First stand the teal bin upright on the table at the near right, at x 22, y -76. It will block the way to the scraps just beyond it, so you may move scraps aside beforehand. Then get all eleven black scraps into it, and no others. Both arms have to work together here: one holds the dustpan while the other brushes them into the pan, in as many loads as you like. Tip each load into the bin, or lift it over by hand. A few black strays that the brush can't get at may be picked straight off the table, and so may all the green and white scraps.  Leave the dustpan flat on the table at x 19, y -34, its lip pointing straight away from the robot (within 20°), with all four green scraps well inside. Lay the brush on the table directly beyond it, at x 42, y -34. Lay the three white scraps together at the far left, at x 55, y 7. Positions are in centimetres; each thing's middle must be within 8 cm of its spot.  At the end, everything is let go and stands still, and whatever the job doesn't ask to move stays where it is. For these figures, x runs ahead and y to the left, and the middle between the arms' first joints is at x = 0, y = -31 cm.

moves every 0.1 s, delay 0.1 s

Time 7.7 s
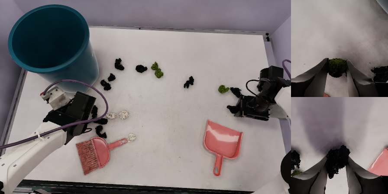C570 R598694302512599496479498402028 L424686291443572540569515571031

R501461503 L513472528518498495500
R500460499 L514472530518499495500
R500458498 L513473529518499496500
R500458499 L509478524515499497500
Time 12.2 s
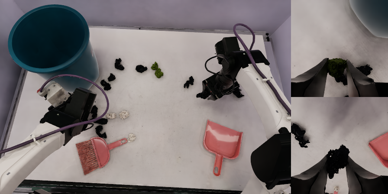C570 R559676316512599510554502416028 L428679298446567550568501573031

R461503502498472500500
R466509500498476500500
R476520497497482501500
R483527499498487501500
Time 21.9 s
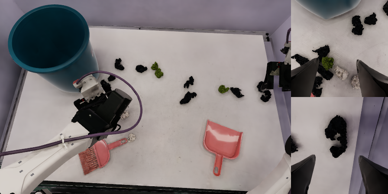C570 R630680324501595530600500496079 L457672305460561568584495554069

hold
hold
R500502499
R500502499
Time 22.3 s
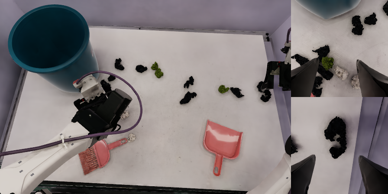C570 R630680325501595531600500496079 L457672305460561568584495554069

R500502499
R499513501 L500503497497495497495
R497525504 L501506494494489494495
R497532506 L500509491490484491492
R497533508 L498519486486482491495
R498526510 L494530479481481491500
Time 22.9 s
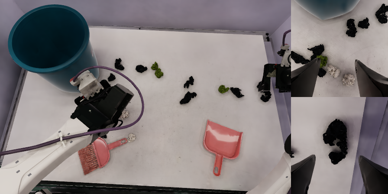C570 R630688325500596530600501496079 L460667307460565565578486561061

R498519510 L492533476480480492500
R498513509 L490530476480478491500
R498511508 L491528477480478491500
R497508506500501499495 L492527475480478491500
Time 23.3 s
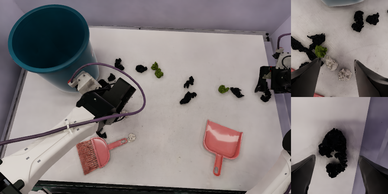C570 R631693327501595531600500496079 L460671305458576550564486575061

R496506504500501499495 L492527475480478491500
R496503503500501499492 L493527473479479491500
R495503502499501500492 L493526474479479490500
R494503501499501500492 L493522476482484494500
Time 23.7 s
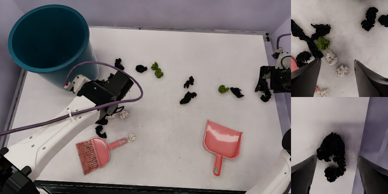C570 R632694328502595532600500496070 L460675302460585533548489587061

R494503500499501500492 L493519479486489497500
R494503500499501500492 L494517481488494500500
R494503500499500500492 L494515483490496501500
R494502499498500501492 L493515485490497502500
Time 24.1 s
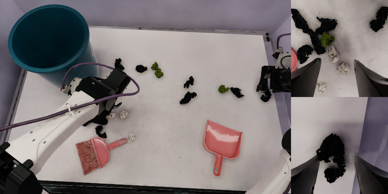C570 R632694328503595532600498495060 L460676300462588527541491591061

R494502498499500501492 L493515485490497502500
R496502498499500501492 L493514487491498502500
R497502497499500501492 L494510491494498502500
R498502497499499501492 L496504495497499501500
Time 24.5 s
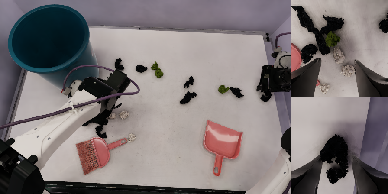C570 R631694329503595532600498494049 L459679298460589519539498592061

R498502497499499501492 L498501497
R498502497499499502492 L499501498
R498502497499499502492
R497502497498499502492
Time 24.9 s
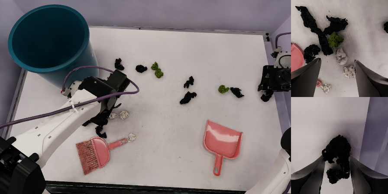C570 R631694329504595532600498494041 L459679297459589518539499592061

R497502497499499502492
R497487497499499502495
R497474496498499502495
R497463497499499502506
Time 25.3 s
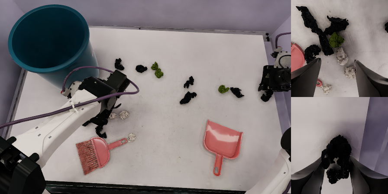C570 R630694327502595530600500495040 L458679297459589518539500592061

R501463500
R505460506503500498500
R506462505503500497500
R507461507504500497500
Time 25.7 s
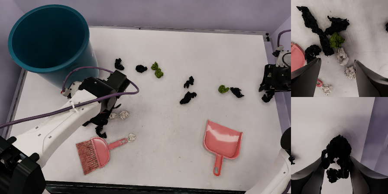C570 R629687326499596527600503495040 L458679297459589518539500592061

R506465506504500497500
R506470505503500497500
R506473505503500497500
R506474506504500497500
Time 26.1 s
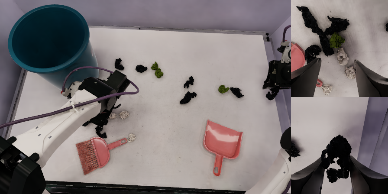C570 R629681326499596527600503495040 L458679297459589518539500592060

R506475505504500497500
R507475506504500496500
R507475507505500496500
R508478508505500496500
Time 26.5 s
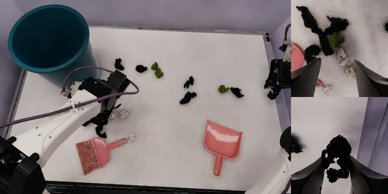C570 R628679326498596527600503495040 L458679297459589518539499592060

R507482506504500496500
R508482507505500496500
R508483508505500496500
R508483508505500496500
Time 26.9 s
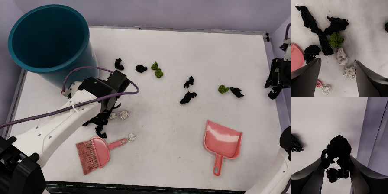C570 R628678326498596526600503495040 L458679297459589518539499592060

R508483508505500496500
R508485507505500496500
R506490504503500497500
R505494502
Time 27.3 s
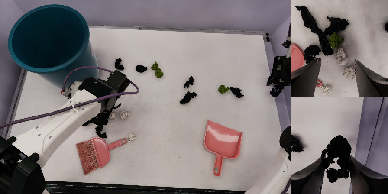C570 R629676327500596529600502495040 L458679297459589518539499592060

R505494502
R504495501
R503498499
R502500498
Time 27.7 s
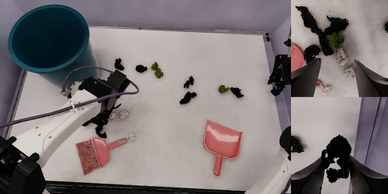C570 R630674328501595531600501495040 L458679297459589518539499592060

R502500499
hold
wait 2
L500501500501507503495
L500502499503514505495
